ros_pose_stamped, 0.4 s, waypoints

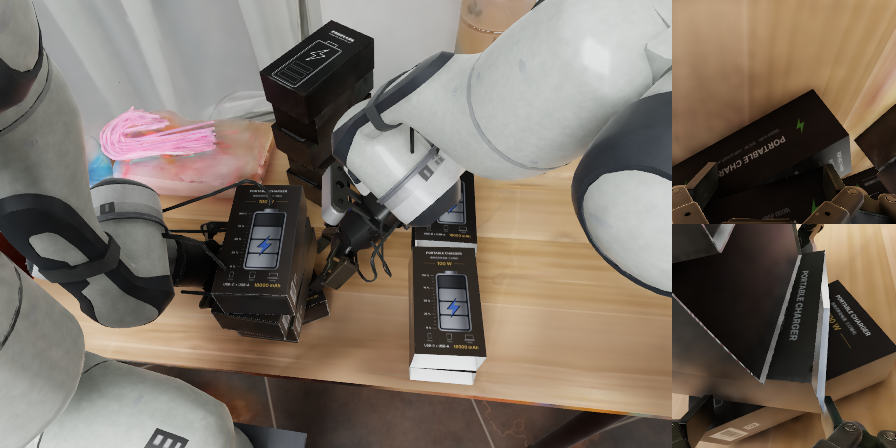R 339 209 59, -30 64 -70, 95 18 -24, 88. L 328 314 59, 40 -55 -73, 91 16 38, 88. Camera -47 51 780, 55 15 -82, 16 -98 -8
right_pose: {position: {x: 0.3393, y: 0.2087, z: 0.0590}, orientation: {x: -0.623, y: -0.681, z: -0.150, w: 0.354}}
right_gripper: {position: 0.0878}
left_pose: {position: {x: 0.3276, y: 0.3136, z: 0.0586}, orientation: {x: 0.644, y: 0.672, z: -0.063, w: 0.361}}
left_gripper: {position: 0.0878}

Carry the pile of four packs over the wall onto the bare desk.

right_pose: {position: {x: 0.3380, y: 0.1944, z: 0.0602}, orientation: {x: -0.622, y: -0.684, z: -0.144, w: 0.353}}
left_pose: {position: {x: 0.3253, y: 0.3250, z: 0.0535}, orientation: {x: 0.648, y: 0.671, z: -0.076, w: 0.352}}
